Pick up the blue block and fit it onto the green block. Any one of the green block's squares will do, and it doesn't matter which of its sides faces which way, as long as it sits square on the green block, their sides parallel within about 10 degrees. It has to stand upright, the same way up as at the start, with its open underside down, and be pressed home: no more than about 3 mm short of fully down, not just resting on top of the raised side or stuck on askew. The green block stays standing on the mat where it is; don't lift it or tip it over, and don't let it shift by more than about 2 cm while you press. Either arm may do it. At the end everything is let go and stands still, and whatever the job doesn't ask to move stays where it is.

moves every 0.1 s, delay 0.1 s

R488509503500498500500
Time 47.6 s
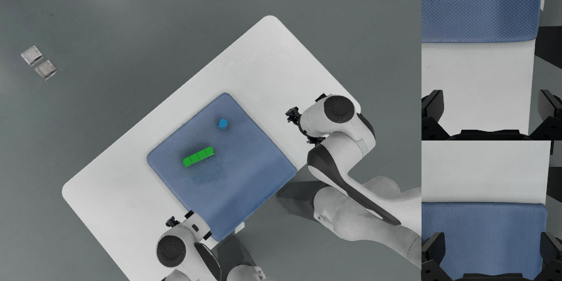C582 R572777296498600502566502425085e652712204 L479782210503600497567496426085e557711122

R477518507500495500500
R473522507499494499500
R467531508498493498500
R463536509497493498500
R459538511497493499500
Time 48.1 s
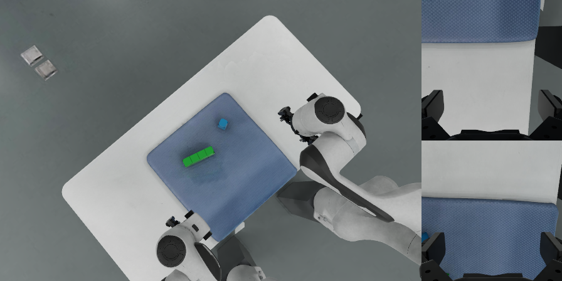C582 R565781298498600504569504428085e649709208 L479782210503600497567496426085e557711122

R467531508497494499500
R466530508497494499500
R464528509497494499500
R459529510497493500500
R465523508497494500500
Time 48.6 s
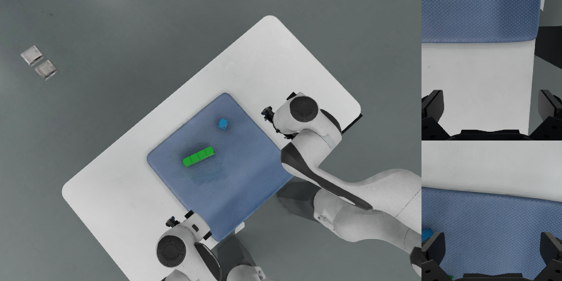C582 R554791301499600504574504433085e640705217 L479782210503600497567496426085e557711122

R463526509496494500500
R462528510496494499500
R458531511496493500500
R464526508497494499500
R462529509497494499500
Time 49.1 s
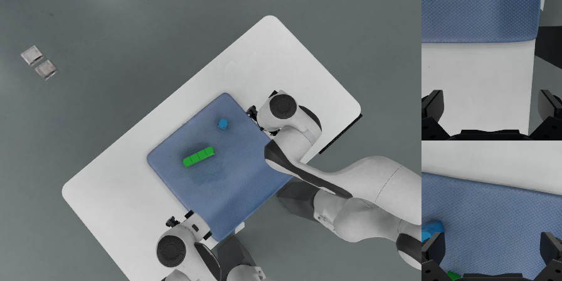C582 R543800304499600503578503437085e631703226 L479782210503600497567496426085e557711122

R461530509497494499500
R458532511497493500500
R466527509497494500500
R464528510497494499500
R462530511497494499500
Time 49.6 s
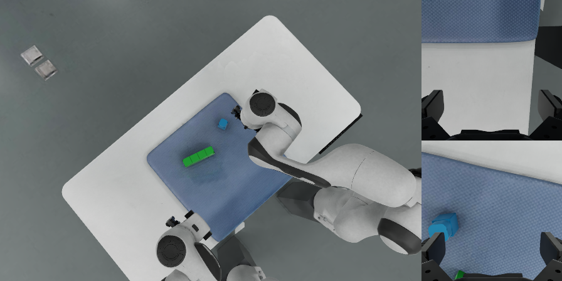C582 R532808307499600503581502442085e621703235 L479782210503600497567496426085e557711122

R460530512498494499500
R465527510498494499500
R468526510498494499500
R472524509499495499500
R475521509499495499500
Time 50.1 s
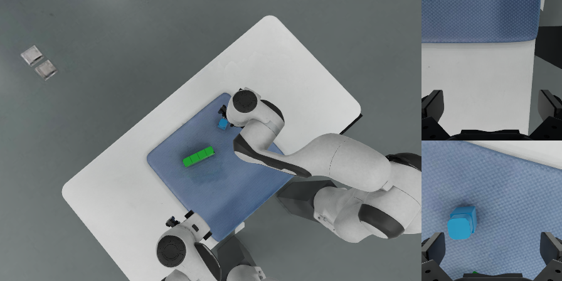C582 R520817310499600501584501446085e609706245 L479782210503600497567496426085e557711122

R478519508499495499500
R481516507500495499500
R484514507500496499500
R486513506500496499500
R487513506500496499500
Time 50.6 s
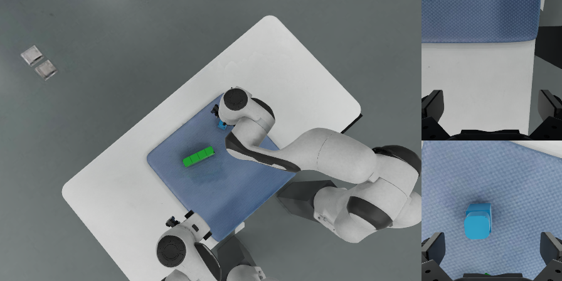C582 R514821312499600500586501449085e604708249 L479782210503600497567496426085e557711122

R488513506500496499500
R488513506500497499500
R490512505500497499500
R492510504501497499500
R493508503501497499500
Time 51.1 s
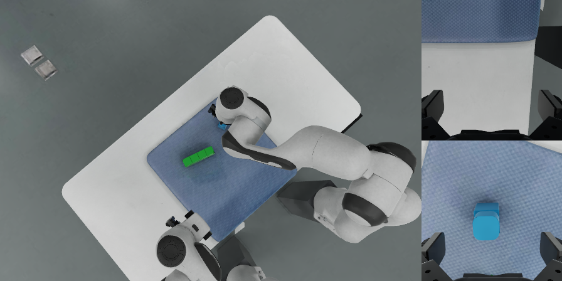C582 R512823312499600499587501450085e601709251 L479782210503600497567496426085e557711122

R495507503501497498500
R495506503501498498500
R496506503
R497507503
R497507503
R497507503
R497507503
R497507503
R497507503
R498507503
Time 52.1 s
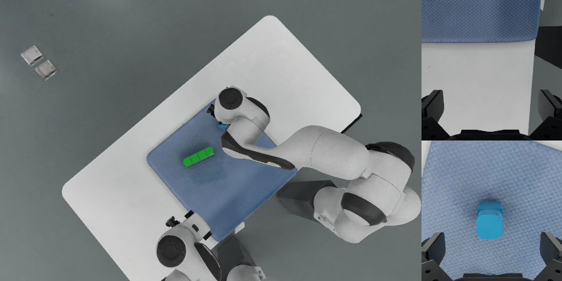C582 R511823312499600500587501451085e601709251 L479782210503600497567496426085e557711122

R498505503
R499503502
hold
hold
R502498500
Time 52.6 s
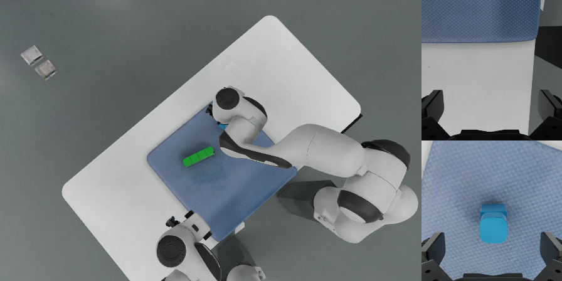C582 R510825313500600500588500452085e599711253 L479782210503600497567496426085e557711122

R502498500
R502499500
R502499500
R502499500
R502499500
R502499500
R502499500
R503513500500500500492
R504527501500499500492
R504538501500499500483
R504546501500498501490
R504542501500498501483
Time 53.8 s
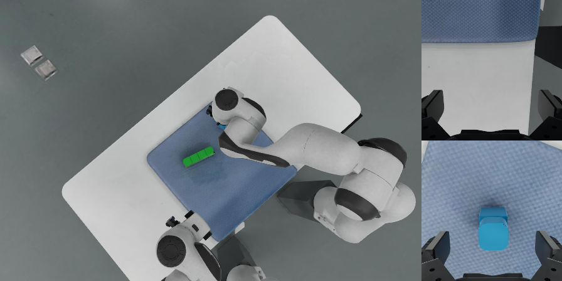C582 R510831313501600500588499452073e597712254 L479782210503600497567496426085e557711122

R504534501500499501491
R504521501500499501482
R503512502501499501489
R503504502501499502460
R503501502501499502460
